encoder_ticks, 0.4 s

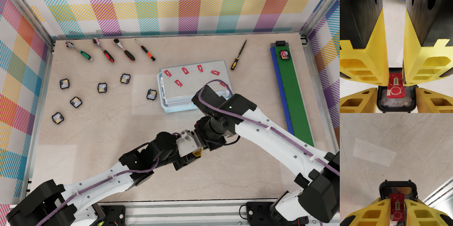R joints 42 98 80 -67 -16 108, 221 -55 133, -11 27 -96, -92 -40 0, 13. L joints -53 83 36 15 12 7, 211 -34 119, 33 -79 -52, -92 -38 0, 37. Camera 28 38 902, 36 1 -93, -2 -100 -2
2525,3158,2964,1286,1864,3278,13,1446,2989,2457,2221,2184,2131,37

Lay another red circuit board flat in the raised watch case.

2527,3162,2951,1299,1869,3285,0,1446,2990,2457,2214,2183,2129,0
